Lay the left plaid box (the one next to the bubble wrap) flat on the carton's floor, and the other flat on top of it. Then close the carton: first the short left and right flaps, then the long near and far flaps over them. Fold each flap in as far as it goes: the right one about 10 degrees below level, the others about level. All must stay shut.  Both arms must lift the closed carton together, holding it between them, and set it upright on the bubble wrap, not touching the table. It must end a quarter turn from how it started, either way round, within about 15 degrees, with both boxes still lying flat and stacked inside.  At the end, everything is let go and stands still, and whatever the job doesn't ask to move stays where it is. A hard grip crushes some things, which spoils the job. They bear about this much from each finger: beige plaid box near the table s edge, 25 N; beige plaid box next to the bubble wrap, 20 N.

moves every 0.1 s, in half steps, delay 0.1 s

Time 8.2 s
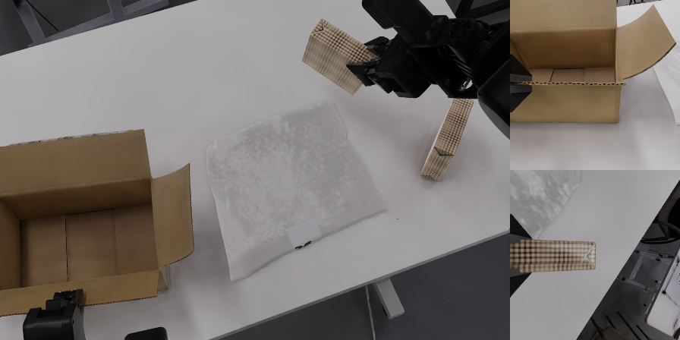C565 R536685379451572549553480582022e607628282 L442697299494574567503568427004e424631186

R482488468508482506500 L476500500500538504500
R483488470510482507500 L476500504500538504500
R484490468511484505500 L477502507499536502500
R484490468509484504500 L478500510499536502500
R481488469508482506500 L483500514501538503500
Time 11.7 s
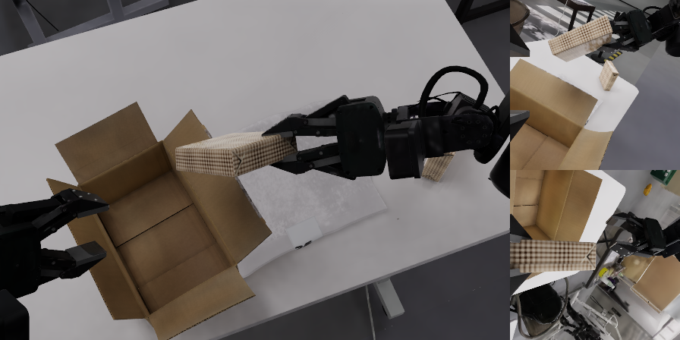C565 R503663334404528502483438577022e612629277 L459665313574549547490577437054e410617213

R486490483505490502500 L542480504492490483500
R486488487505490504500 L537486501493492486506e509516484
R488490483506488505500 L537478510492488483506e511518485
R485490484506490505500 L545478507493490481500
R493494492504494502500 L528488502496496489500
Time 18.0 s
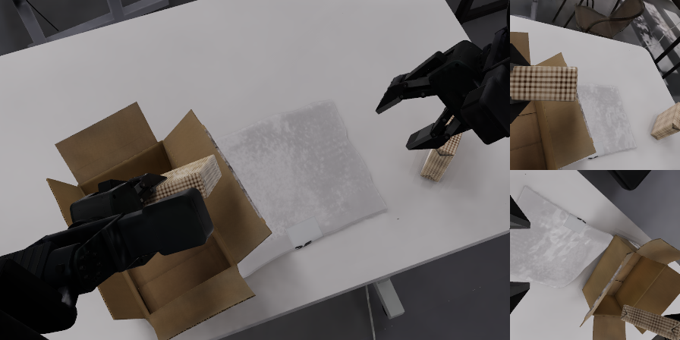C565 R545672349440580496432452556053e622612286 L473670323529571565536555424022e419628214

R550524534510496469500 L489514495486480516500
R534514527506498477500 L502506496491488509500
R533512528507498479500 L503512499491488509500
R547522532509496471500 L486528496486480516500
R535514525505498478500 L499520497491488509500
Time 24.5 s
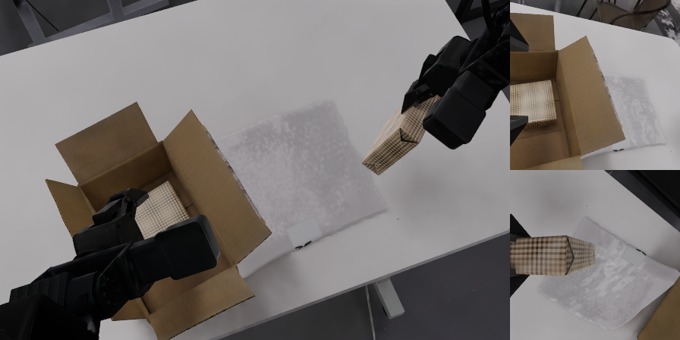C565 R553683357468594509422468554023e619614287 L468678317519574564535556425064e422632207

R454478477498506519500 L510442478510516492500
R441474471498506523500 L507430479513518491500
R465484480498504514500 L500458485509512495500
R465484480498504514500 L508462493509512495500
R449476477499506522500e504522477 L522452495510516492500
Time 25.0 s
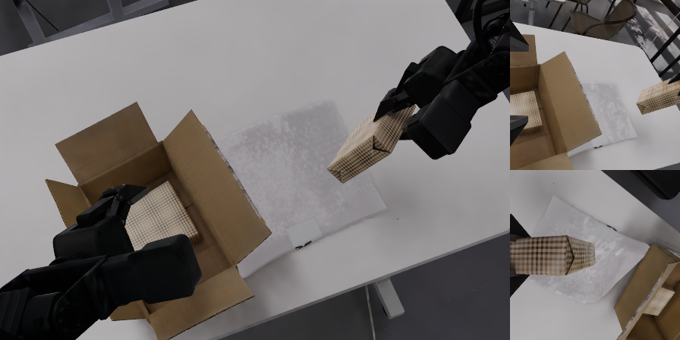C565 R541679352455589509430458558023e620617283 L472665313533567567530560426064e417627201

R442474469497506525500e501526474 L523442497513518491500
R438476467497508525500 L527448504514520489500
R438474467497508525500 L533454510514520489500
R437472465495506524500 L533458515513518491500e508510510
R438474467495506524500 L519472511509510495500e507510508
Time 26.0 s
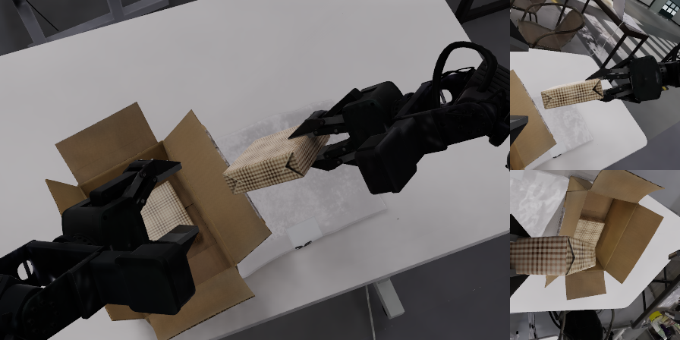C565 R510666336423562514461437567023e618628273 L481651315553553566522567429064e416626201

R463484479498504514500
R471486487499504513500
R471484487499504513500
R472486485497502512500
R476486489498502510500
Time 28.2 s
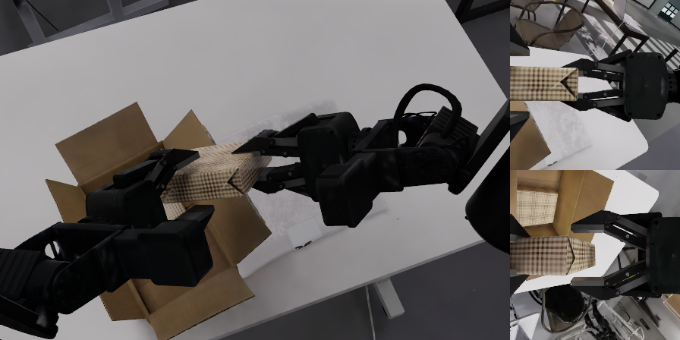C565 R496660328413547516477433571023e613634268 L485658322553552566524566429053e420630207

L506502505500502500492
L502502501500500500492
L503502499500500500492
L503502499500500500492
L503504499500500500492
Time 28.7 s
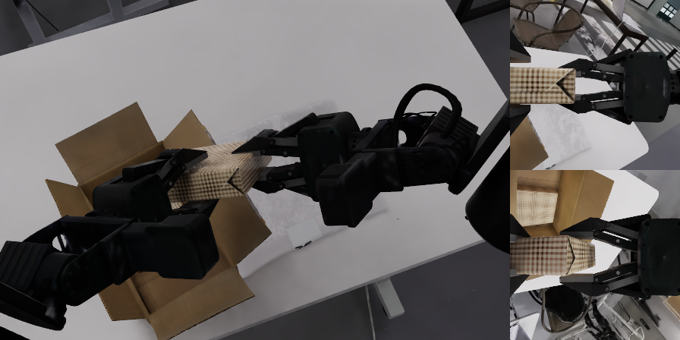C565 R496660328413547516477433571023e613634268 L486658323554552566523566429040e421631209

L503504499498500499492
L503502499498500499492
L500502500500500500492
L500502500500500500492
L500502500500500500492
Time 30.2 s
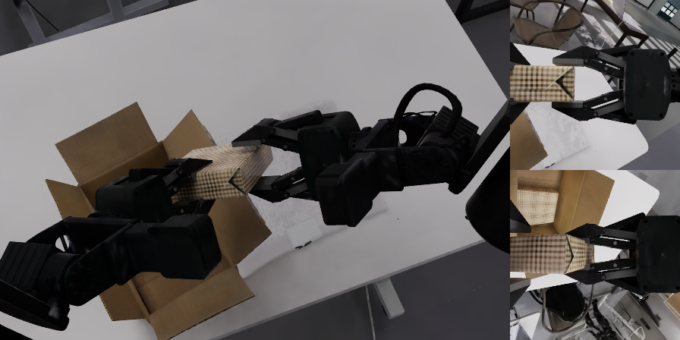C565 R497659328413546516478433571048e615634267 L486659323554552566524566429023e422632209

R572474487501500498506
R551486490
R534506489489510499500 L484512501493490506500
R526516481478518501500 L470522504485480513500
R522528475471524502495 L471524500484476515500
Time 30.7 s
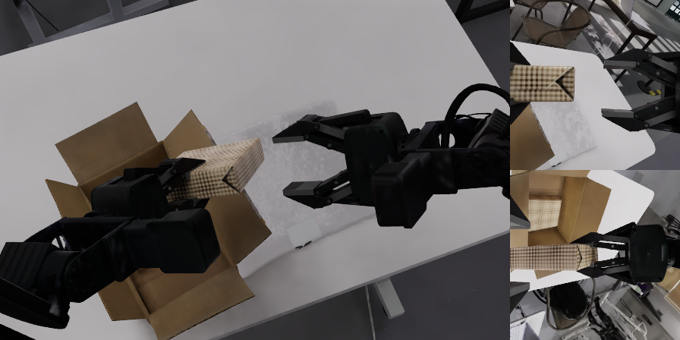C565 R508656324413547518483439577053e623631261 L482661324546559567526563427023e422632210

R515532476469526501495 L473522501485476513500
R506536472466524502492 L473524501484478515500
R504536473468524503492 L471522502484478515500
R505538474470526504492 L472522503485476513500
R504536471468526503492 L472522503484476515500
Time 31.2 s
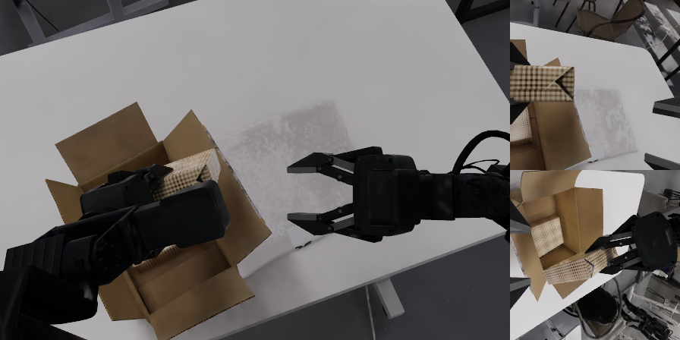C565 R511664319417551524504462593042e623634251 L473668324521573565535556425023e426634215

R504536471468524503492 L475528502484478515500
R504534473470524504492 L475532506484478515500
R505538476468526503492 L476548504483476514500
R505536474468526503492 L478560505484476515500
R503520484481514502492 L490540502491488509500
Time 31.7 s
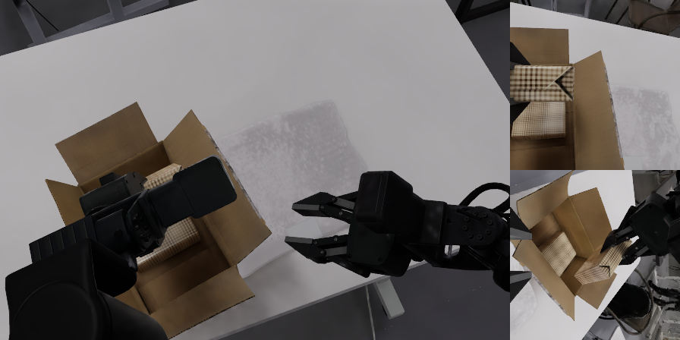C565 R512674313422556528527490596030e617639241 L465679325497583555545550426023e430635224

R503522484481514502492 L502514501
R506532483473522501492
R504538473468526503492
R503534475468526503492 Le510508493
R505534476471524502492 Le511510494
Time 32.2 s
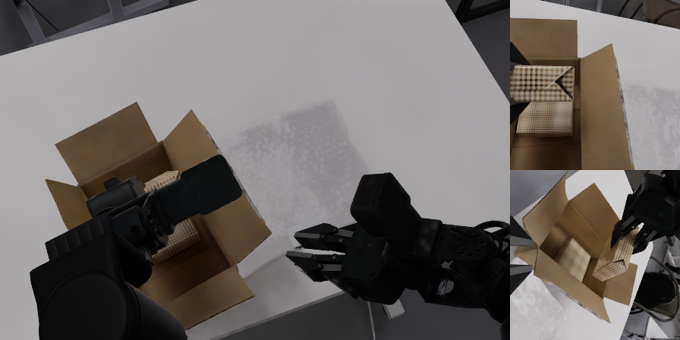C565 R513681308426561528544512589017e610643232 L465680325495584555544551426023e433635226

R504526482477520503493 L502506496
R503522484481516502495
R502514490488510501500
R502512492489508499500
R503514493489508499500e498500499
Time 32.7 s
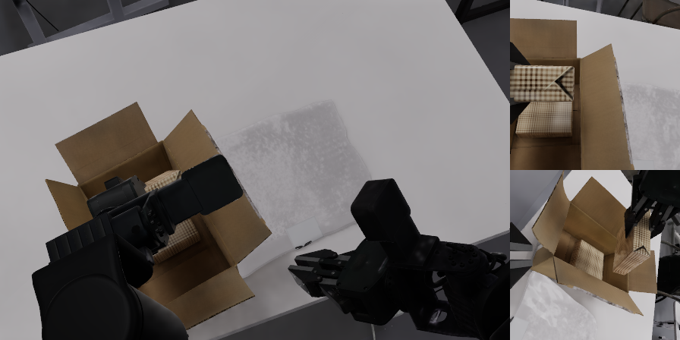C565 R513686304429565528554525580009e603645225 L465681325496584554545550426023e433636226

R502512492488510501500e501500498
R508518493489508499500
R506518492489508499500
R504516491489508499500
R502510495493504501500
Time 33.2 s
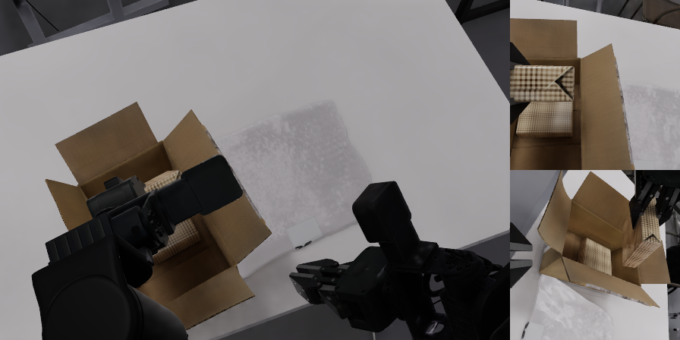C565 R513688302430566527560533573009e602645224 L465681325496584554545550426023e434636225

R503506499e507498503
R503504499e511498505
R504504500
hold
hold
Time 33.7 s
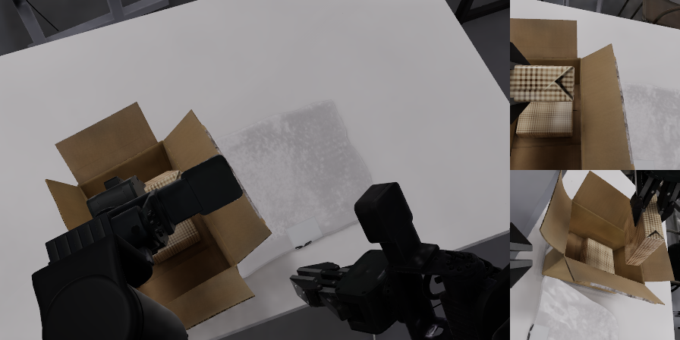C565 R514689302430566527560534572009e602645224 L465681325496584554545550426023e434637225

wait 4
L492526512
L484550526
L479562528
L479562528
Re517496512 L480564530
Re520496514 L479562528
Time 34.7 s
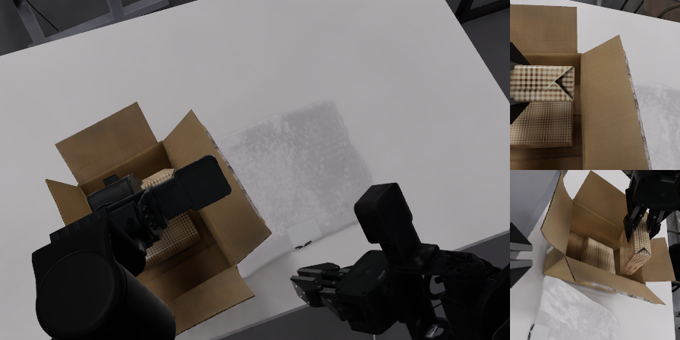C565 R513689302430566527560535572009e602645224 L461695332496584554544550426023e438638226

R505502504 L481556527
L480552528
L493536510500498500520
L505524489500498500520
L513526482500500500528
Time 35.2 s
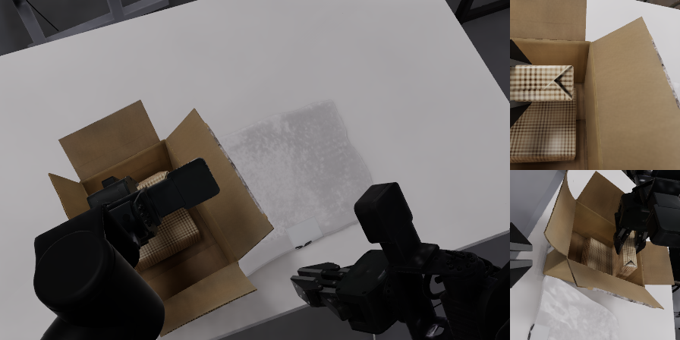C565 R514689302430566527560534572009e604645226 L459706335496584554545550426039e442640228

Re518496513 L511532481500500500517
Re518494513 L508536486500500500517
L508538488498500499510
L509530484498500499507
L512522479
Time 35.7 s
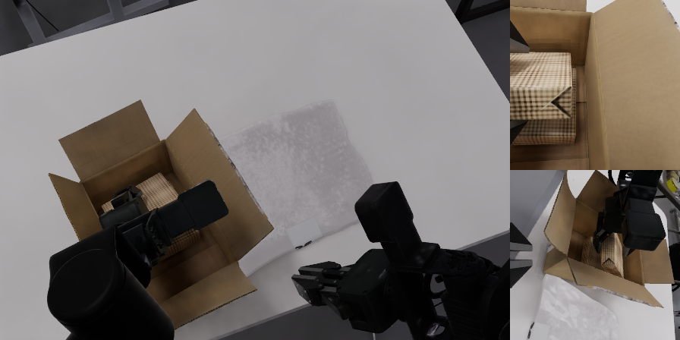C565 R514689302430567527560533573009e606644227 L461714332496584554545550426063e444642225

L518512471
L522504466
R489510495 L510472474
R479520488e504500506 L498444486
R471524482e499500506 L490426498
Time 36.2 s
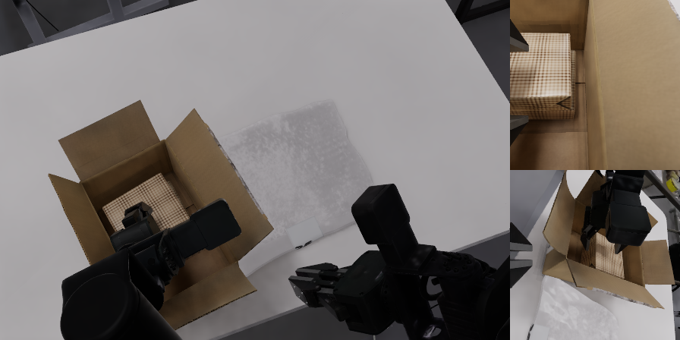C565 R512691301430566527560534572009e606644227 L464710326496585553545549425064e443642222

R483516488 L493454501
R483514490 L488454508
R476518489 L481442509498500499500
R468522483 L476424518
R468520483 L464436530497502492495
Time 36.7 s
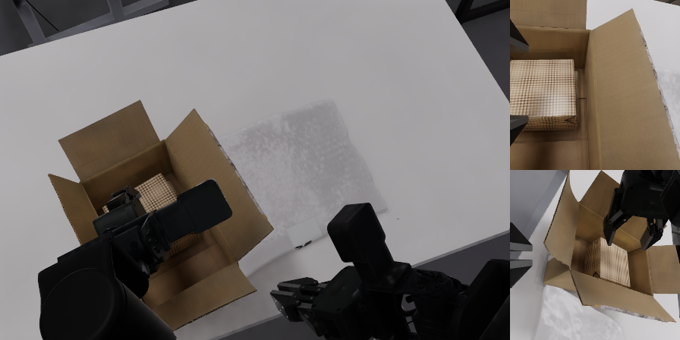C565 R506696298430567527560534573009e604645228 L461696327497585552546548425064e437639223

R467518485e491504509 L457448542492504483495
R466518487e494504513 L440450550490502482492
R470516489 L441462557491502485492
R469512490 L440474563492502488492
R469508490 L447482559492500488495
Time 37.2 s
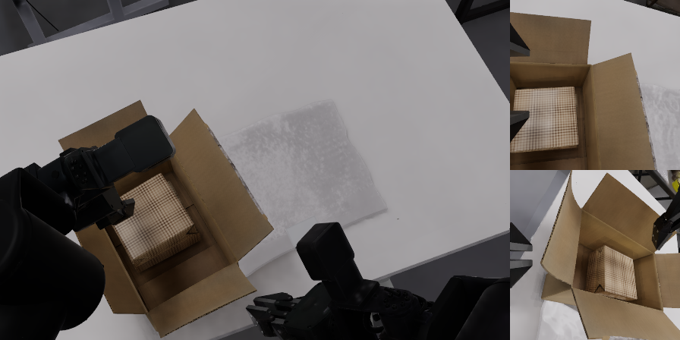C565 R499700295430567527560534573009e601646230 L451689337513589543548532419053e431632231

R478504495 L466484541497500492500
R482504496e501502516 L475494535500500496500
R483502499e504500520 L483506532497500497500
R486504496 L481504533
R488502497 L485500528499500497500
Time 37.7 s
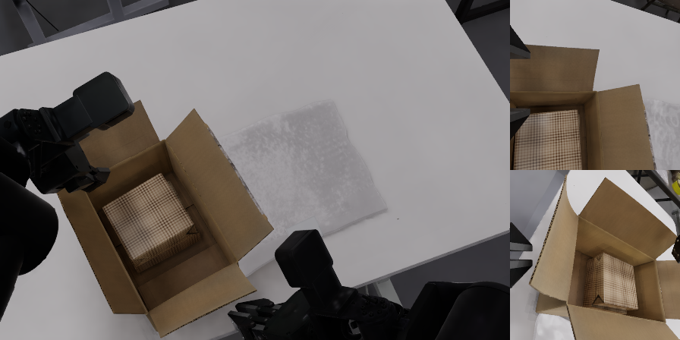C565 R494701294430566527560534573009e599647232 L445688346518590541550527418051e432628240

R490502498 L488502521
R491502500 L490502517
R492502498e506500516 L493500516
R492500498e509498519 L493500516501500498500
R496502500 L493502516
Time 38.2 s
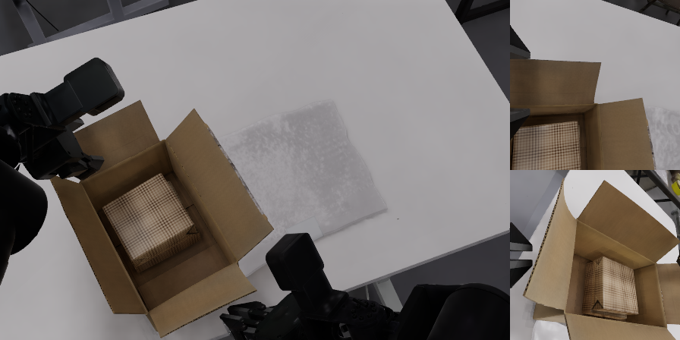C565 R492702293430566527560534572009e599647233 L443690350519590540550526417051e434625244

R494502499 L491500516
R496502498 L495498511
L498496505
hold
hold
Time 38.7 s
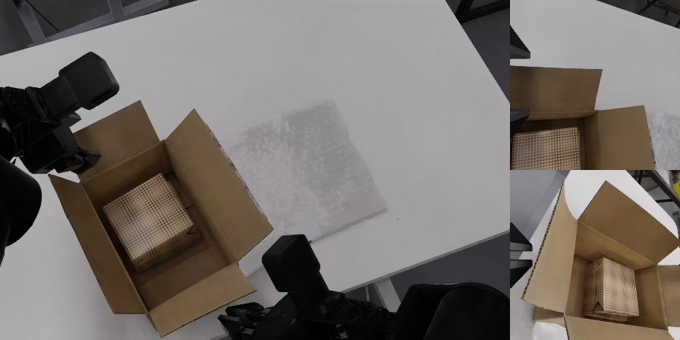C565 R491702293430566527560534573009e599647234 L441690351519590540550526418051e436624248

R498496504500502500500 L507520514500502500500
R498494508 L514542528
R498494508 L518552532
R499492513502504501500 L520550533
R495482515 L517518510
R492474518e500500529 L517488488
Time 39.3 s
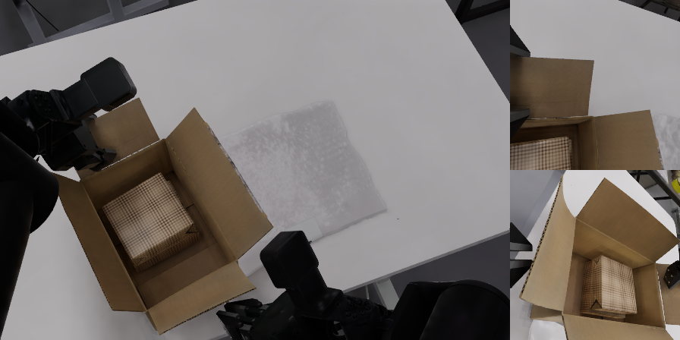C565 R491701295431567528561534572009e598647236 L445700358520589540550526417051e442622254

R487462529e497500540 L517480468
R486458535 L515482458
R478458543 L522488453
R473462549 L522496451
R473478554 L526506444e476520452
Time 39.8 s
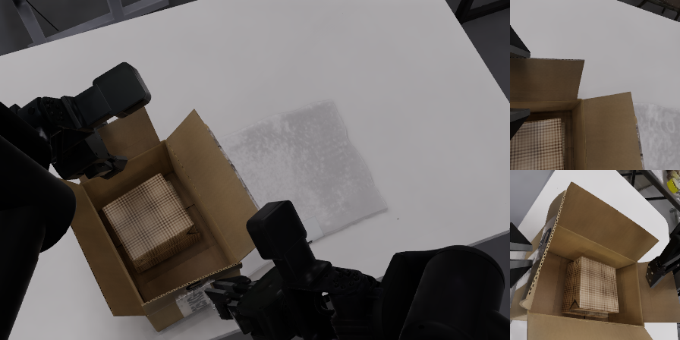C565 R486693302431567528561534572009e594648244 L451694349520589541549527417051e437628245

R472492556e476496557 L527512440e479520451
R473508554e479494561 L522522446
R476520553 L522530453
R480528539 L516538459
R482524529 L513542466
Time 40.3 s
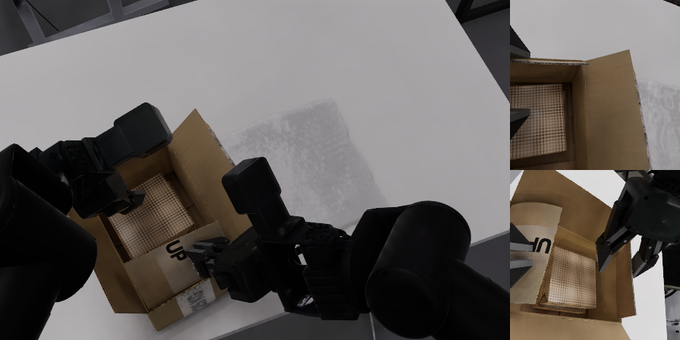C565 R480695314431566529562534571009e588647254 L457698338520589541549527417051e435632235

R491516516e496494527 L508530477
R495514511e504492526 L504528486
R500518509 L502526490
R500518509 L502528490
R499514506 L504524491
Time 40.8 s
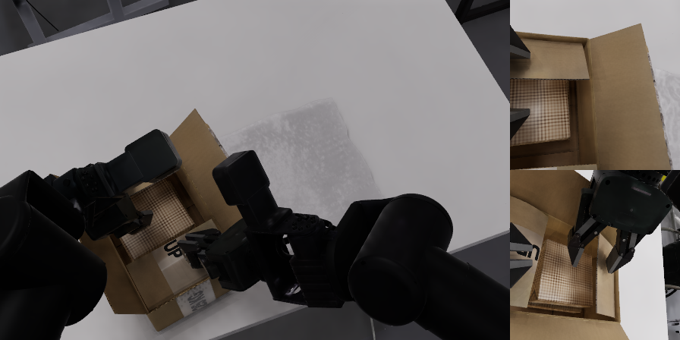C565 R478699317431566529561534571009e587646259 L458705335520589540549526417051e436635233

R498512504 L502520495
R498512499e505494518 L502520495
R500512500e508492521 L502518496
R505516504 L502518496
R505512504 L501516498
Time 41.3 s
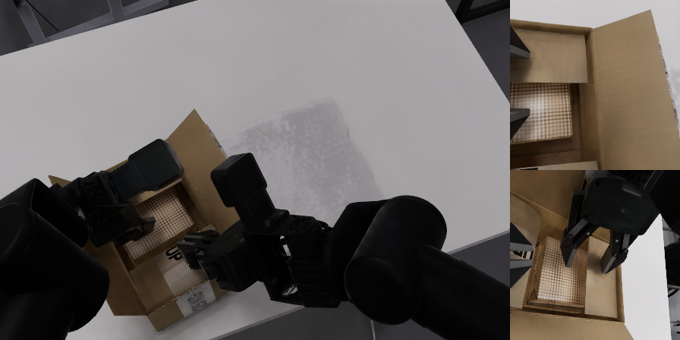C565 R477702318430566529561534571009e587645261 L458709335520589540549526417051e437635233

R503508499 L502510496
R503506497 L502508496
R503506497 L500508496
R503506497 L501506494
R503506497 L501506494
R503506497 L501508494
R503506497 L501508494
R503506497 L501506494
R515466507 L490462489504502502500
R526426514 L477418483509502504500
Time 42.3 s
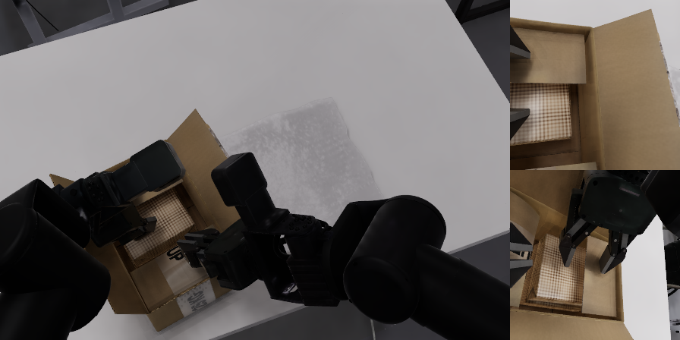C565 R478702316431567527561534571009e589645262 L459707334520589540549527417051e435635231

R543408546 L460394482516500507500
R552420563 L454396475516500507500
R560452571 L453424468519502511500
R553468568 L449444468525502513500
R548480559 L453462463522500510500
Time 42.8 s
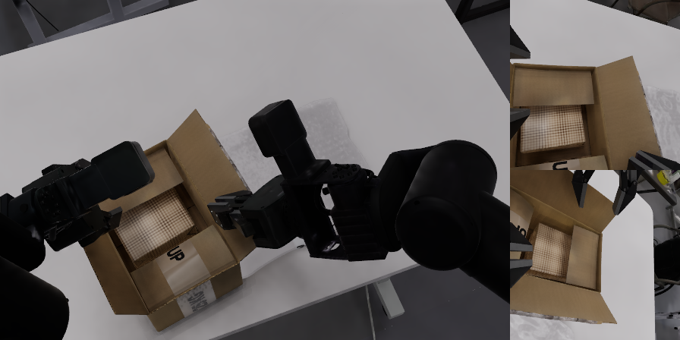C565 R490688328431567527561534572009e596641267 L449685329514582555545545423051e424631217

R543492559 L449466462522500510500
R542502561 L447466458523502513500
R538504557 L448472459521502512500
R518524543 L462516467514500508500
R497544530 L470556473508500506500
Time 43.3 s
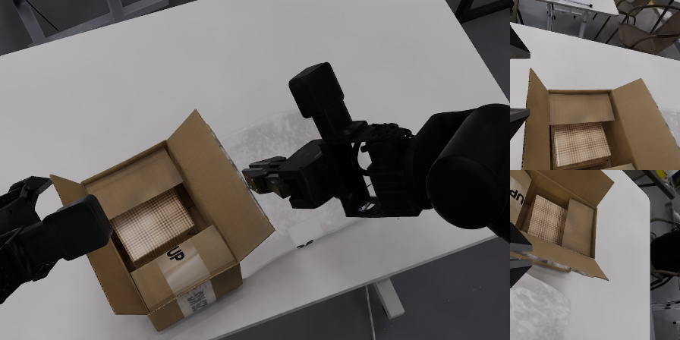C565 R500690341431566529562533571009e599638272 L438678322508570571540563433051e418628202

R489540510 L480556480
R482542505 L496552494
R480552511 L516552509
R484540501 L520538509
R480496495 L520504514
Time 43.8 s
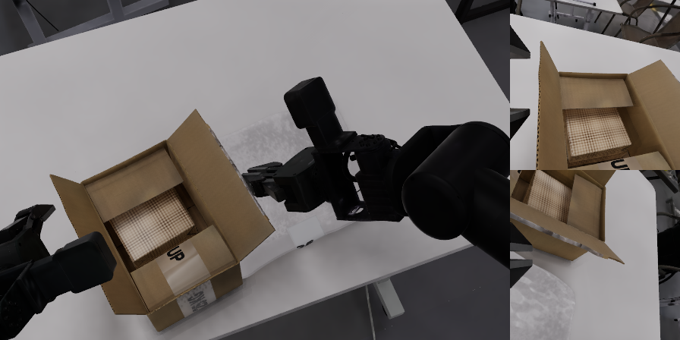C565 R498705342431567528562533571009e595639272 L438692320507570571539563433051e420630200

R475464497 L520482518
R459442488 L525480518
R452434485 L521482516
R461446489 L515486511
R456460485 L518486513
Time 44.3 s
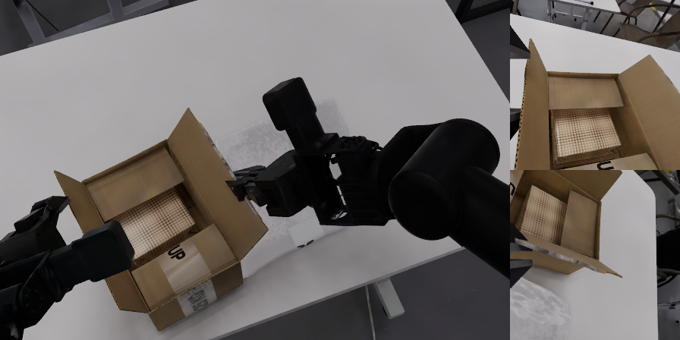C565 R491696338431567528562533571009e592640272 L442690323507570571539564433051e422632203

R448466479 L522486514
R440472473 L536488523
R450484475 L544492529
R457498478 L549506531e535526529
R459506479 L546516530e538526528
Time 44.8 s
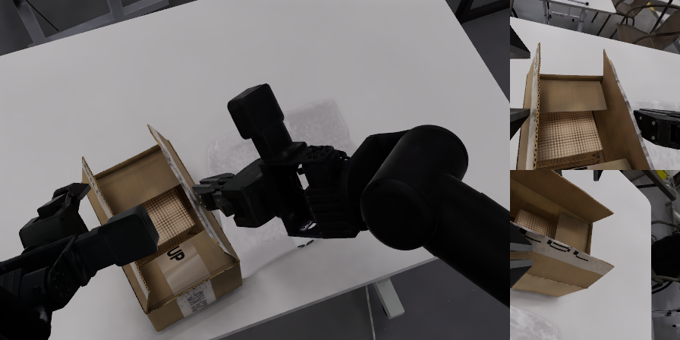C565 R481693333431567529562533571009e587641271 L449689328506570571539564434051e426635207

R474504486 L531512519
R479506488e493496510 L522514514
R481512494e494494513 L516518514
R483514494 L519522511
R486510496 L513518510
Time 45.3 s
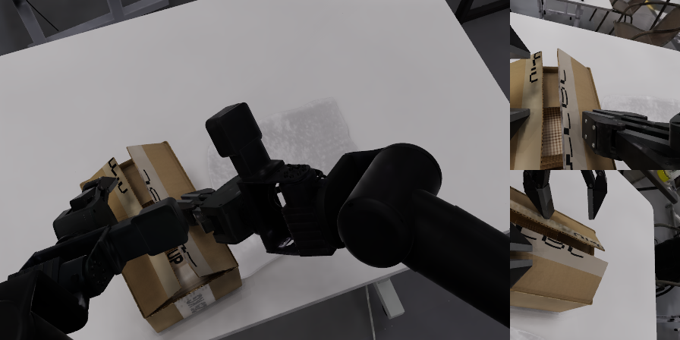C565 R476697330431567528562533571009e584641271 L456695331507570571539564433051e431638211

R485508495 L509514509
R486508496 L506512507
R488504497 L504506506
R490500498e500492513 L503508503
R490500498e501492516 L503510503
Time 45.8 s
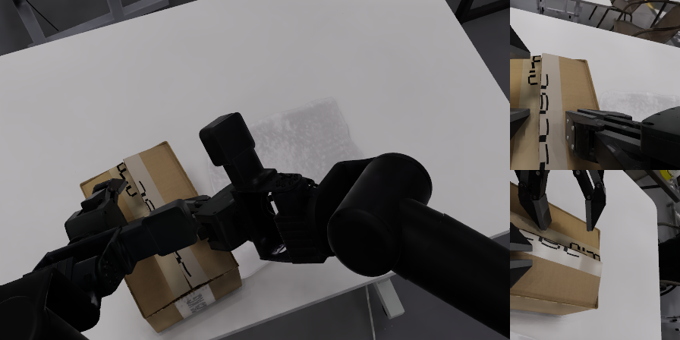C565 R473700328431566528562534571009e582642271 L457698332507570571539564434051e433639213

R497504503 L503512503
R497502503 L501508503
L501508498
R496500498 L500508496
R497500497 L500508496
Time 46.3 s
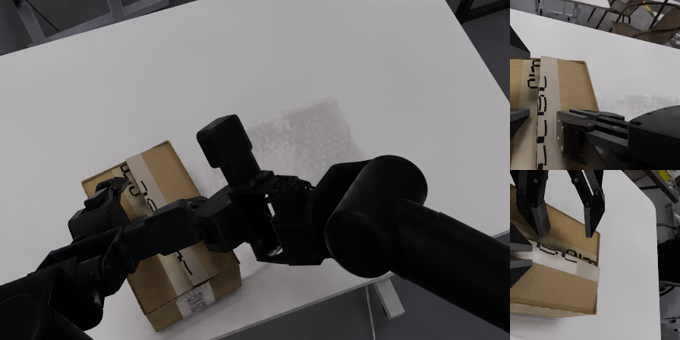C565 R473700329431566529562533571009e583640273 L457699333507569572539564434050e433639212

R497500497 L500508496
R497500497 L500508496
R497500497 L500508496
R497500497 L500508496
L500508496
R516486514 L479494479500500500495
R534472531 L458480463500500500495
R545464547 L445472462499500502495
R542476557502502501495 L446490460499502502492
R541496558502502501495 L446510454499502502492
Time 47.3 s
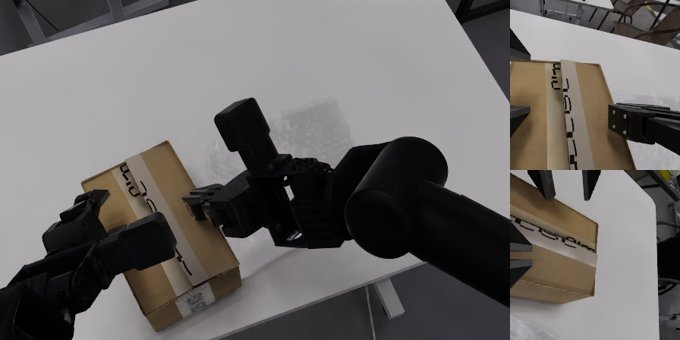C565 R480697334431567527561534572005e586639275 L450695326508569572539564434043e428637207

R545510565502506501495 L441522447499502502492
R527530547 L461542465500502500492
R508552526 L478564481499500502492
R493562506 L494574489497498501495
R477548494499500502506 L516560503
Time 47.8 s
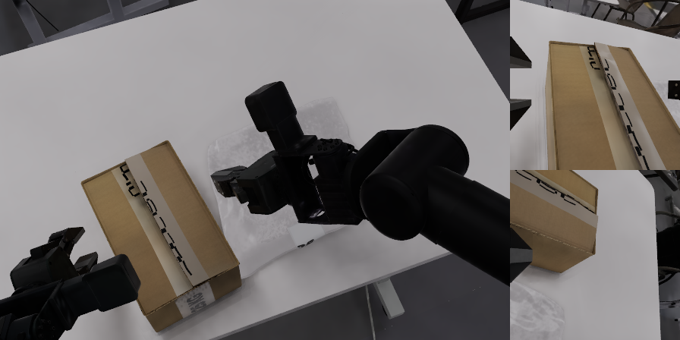C565 R486708342432567529563533570000e585638277 L442708318508570571538564433031e426635202

R464534488 L527544517
R463512485 L529518522
R472498489 L520502518
R479492497 L515494516
R478492495e493494510 L518496513
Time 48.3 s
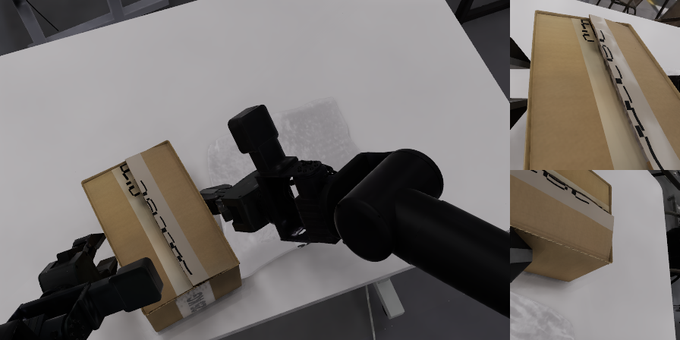C565 R481714340432567530564533570000e580639276 L446714321507570571538564433031e430638205

R479476493e505492513 L519482511
R484462493 L520466509
R488434497502494505500 L525438512503504497500
R490414498502494505500 L527420512
R509422513500492504500 L551426523505498498500
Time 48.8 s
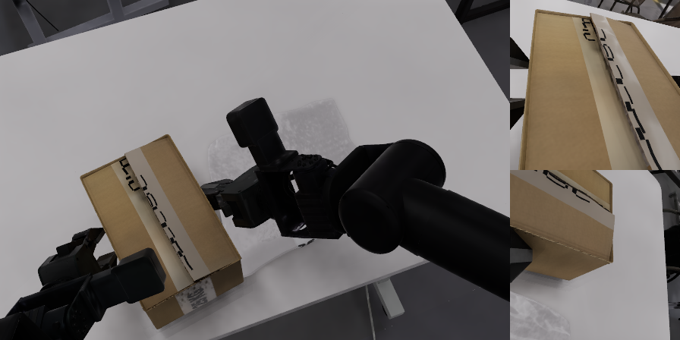C565 R483706341434568530564532570000e584636279 L447706321506572570538563432031e431639205

R525440522499488506500 L570444530505494498500e538524513
R530458525500490504500 L576460526504496495500
R532472526500490504500 L578474527505496494500
R535480525499486506500 L581484530504492495500
R545486532500486504500 L592486533504492495500
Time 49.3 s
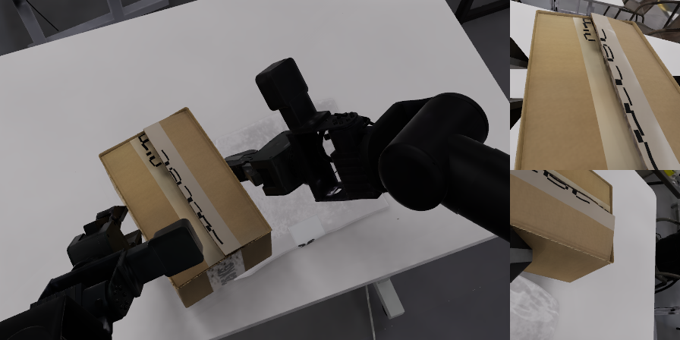C565 R494699348430568524557533575000e593632284 L460700326499571570544564436031e439642209

R545488532501488503500 L594486534503494497500
R545488532501488503500 L592486535503494497500
R543486531500486504500 L592486535504492495500
R543488531500486504500 L592486535504492495500
R543490531501486503500 L592486535503492497500
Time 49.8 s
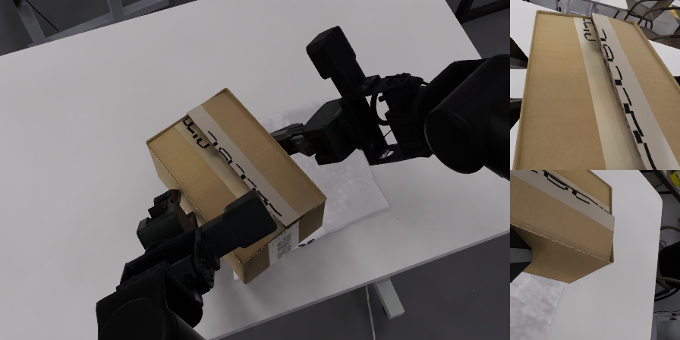C565 R509699357428568517550533580000e598626288 L477700332492571570550564441031e454647218

R541490530501486503500 L591486537503494497500
R539498526500490504500 L585494536503496497500e556494550
R534508522500492504500 L579502534503496497500e550490549
R517520512498492504500 L560512527
R499526506498494504500 L543518522
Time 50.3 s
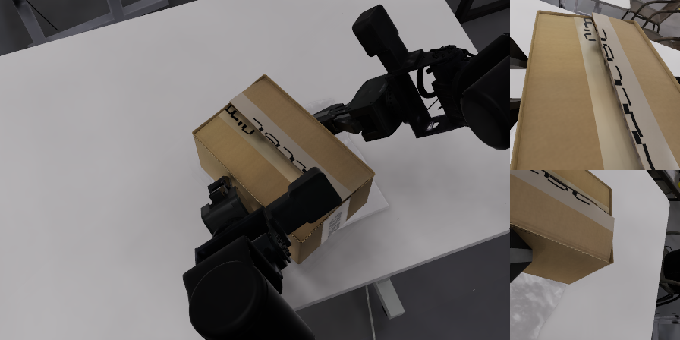C565 R523702365428568512544532584000e597623292 L493703338488571570554564445031e467646227

R482530496 L522526514
R477530492 L517526512
R474522490 L514518508e493494516
R474514490 L514510508e487492518
R476500495500496504500 L504494511506504501500
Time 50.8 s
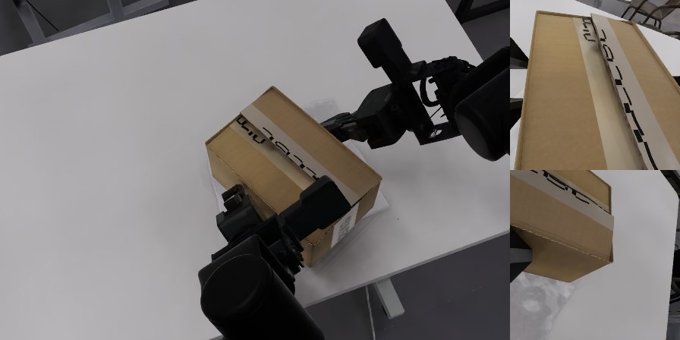C565 R525711365428568511544533584000e589624293 L495712338488571569555563445031e470646229

R478492499500496504500 L502488505
R495490511500496504500 L493488492
R512490523 L481490485e458500490
R532472530501500503514 L469484471e445500481
R544454529502502501510 L459468466
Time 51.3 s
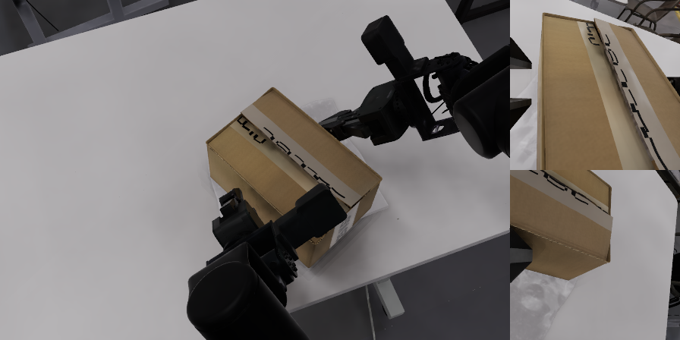C565 R527710367426567509542534584003e587622294 L492710335489570571554564446031e464646227

R544452524504500502507 L470466469
R542444515504500502525 L486456454499500502515
R539432507501500503525 L497436444499500502515
R547422508503500503540 L508424440501502498525
R547424508502500501530 L506424439501502498517
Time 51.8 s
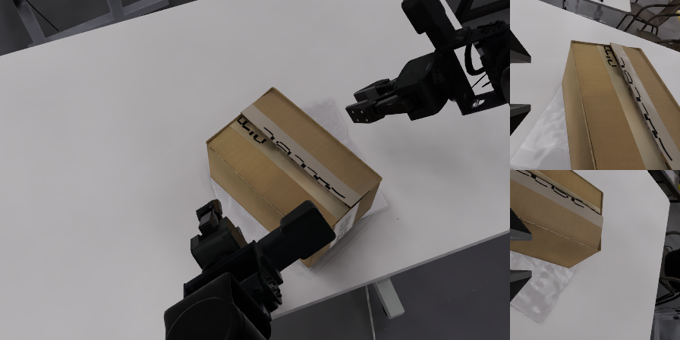C565 R539696370426567510542534584041e601618294 L489696323489570571554564446049e454646221

R526452505502500501520e537490491 L504456462500500500511
R504476506504500502506e510502493 L503486488
R491492500
R491494500 L499496502
R492492503 L499496502
